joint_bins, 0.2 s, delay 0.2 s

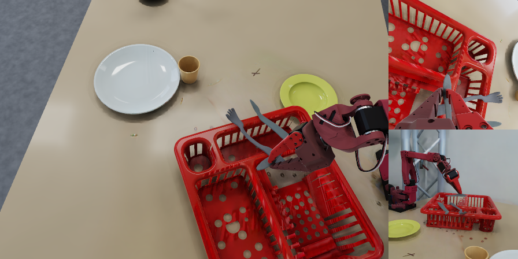R joints -9 -11 16 47 -50, 269 23 118, 59 6 -81, 59 -72 38, 3. Camera 380 212 568, 3 -45 -89, -100 -7 0

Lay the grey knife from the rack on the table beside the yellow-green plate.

150 117 140 126 142 0
